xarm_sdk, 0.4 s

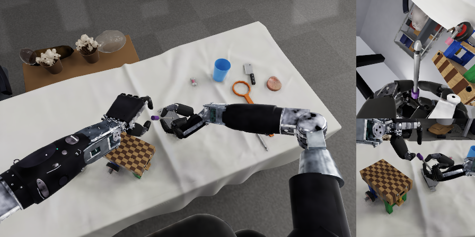R 440 -88 129, 48 87 13, -71 47 -53, 6, tips 27 28 140, 16 56 138, 2 26 75, -14 30 76, -32 34 79. L 429 -54 194, 21 -56 -80, 71 -48 52, 32, tips -16 20 141, -5 75 137, 6 33 70, 22 35 69, 39 39 69. Camera 125 -7 764, 41 -18 -89, -39 -92 1
right.set_servo_cartesian([440.3, -88.4, 128.6, -76.1, 56.7, -17.0])
right.set_gripper_position(50)
right.move_thumb(27.0, 28.0, 140.0)
right.move_index(15.8, 56.3, 138.1)
right.move_middle(1.8, 26.4, 74.6)
right.move_ring(-14.4, 29.7, 76.1)
right.move_little(-31.7, 33.5, 78.7)
left.set_servo_cartesian([428.8, -53.6, 194.4, 147.3, 17.3, 45.0])
left.set_gripper_position(259)
left.move_thumb(-15.5, 19.5, 141.2)
left.move_index(-5.3, 75.4, 136.7)
left.move_middle(5.7, 33.0, 69.5)
left.move_ring(22.1, 34.6, 68.6)
left.move_little(38.7, 38.8, 69.5)

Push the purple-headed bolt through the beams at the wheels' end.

right.set_servo_cartesian([440.3, -88.4, 128.6, -76.2, 56.7, -17.1])
right.set_gripper_position(0)
right.move_thumb(27.0, 27.7, 140.1)
right.move_index(15.8, 56.4, 138.1)
left.set_servo_cartesian([428.5, -58.3, 182.8, 147.3, 17.3, 45.5])
left.set_gripper_position(233)
